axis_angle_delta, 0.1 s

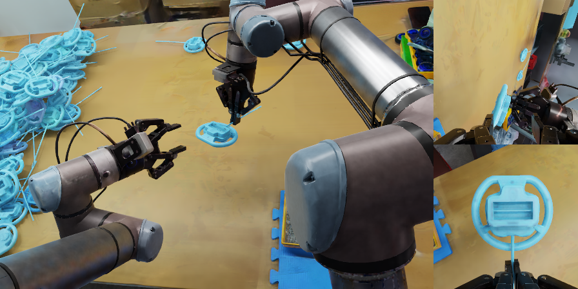R 594 117 191, -29 18 -94, 52 85 0, 4. L 469 234 268, 71 -60 -36, 51 9 85, 52. Camera 4 -14 839, 60 20 -77, 12 -98 -16

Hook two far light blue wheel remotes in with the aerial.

right position: 0.3 -0.1 0.2; rotation: 0.82 0.03 -0.57 0.6; gripper: 0.0
left position: 1.6 -2.3 -2.6; rotation: 0.34 -0.54 -0.77 19.5
